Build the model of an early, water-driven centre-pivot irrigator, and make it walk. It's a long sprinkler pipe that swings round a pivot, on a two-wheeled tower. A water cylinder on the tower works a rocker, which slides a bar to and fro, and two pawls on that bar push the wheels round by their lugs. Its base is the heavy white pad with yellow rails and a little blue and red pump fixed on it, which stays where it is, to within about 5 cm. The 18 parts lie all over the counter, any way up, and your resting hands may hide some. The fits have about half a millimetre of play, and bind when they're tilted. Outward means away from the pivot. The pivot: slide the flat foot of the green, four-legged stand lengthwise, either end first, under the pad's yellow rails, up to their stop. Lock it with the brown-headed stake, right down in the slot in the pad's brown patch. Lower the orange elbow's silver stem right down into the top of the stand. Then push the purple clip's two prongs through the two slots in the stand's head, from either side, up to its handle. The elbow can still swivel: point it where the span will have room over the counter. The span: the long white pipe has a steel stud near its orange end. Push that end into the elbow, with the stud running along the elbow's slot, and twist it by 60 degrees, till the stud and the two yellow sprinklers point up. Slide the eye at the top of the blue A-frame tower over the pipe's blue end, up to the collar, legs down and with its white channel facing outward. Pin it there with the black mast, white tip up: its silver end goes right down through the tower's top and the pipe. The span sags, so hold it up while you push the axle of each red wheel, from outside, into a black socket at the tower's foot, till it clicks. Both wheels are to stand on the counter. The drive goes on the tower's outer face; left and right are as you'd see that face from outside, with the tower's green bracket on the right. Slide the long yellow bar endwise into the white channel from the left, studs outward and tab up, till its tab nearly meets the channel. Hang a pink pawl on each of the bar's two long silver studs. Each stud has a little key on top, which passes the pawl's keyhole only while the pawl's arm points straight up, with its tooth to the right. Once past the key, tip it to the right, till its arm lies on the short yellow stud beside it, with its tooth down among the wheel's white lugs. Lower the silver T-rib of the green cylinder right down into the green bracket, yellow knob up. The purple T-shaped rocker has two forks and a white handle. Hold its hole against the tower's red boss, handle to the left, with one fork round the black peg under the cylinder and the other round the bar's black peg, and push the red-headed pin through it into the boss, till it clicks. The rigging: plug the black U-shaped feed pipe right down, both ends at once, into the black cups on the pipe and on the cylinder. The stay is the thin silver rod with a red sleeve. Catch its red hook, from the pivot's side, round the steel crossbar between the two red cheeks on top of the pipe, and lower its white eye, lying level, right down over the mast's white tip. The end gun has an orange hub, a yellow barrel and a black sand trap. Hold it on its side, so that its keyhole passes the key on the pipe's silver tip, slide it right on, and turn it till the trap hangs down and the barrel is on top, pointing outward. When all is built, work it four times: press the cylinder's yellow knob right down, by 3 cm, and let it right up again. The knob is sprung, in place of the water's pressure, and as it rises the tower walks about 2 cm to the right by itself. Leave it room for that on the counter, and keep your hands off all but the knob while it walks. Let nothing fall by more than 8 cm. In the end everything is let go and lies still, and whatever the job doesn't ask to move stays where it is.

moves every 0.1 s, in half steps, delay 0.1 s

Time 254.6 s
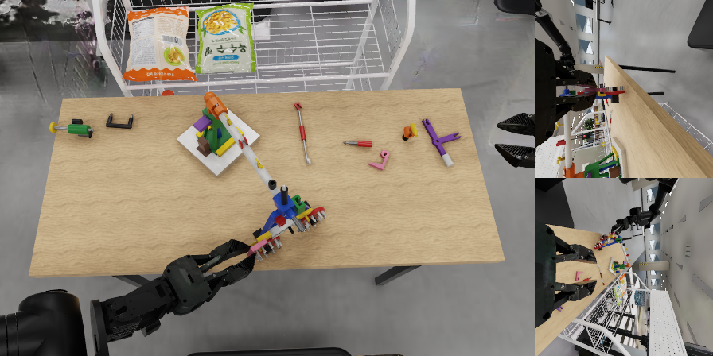C568 R599653333408524530531500595037e627611241 L495688290573548549445498584007e382609232

L506496504480500529494
L506496504480500529494
L506496504480500529494
L504498506482500529494
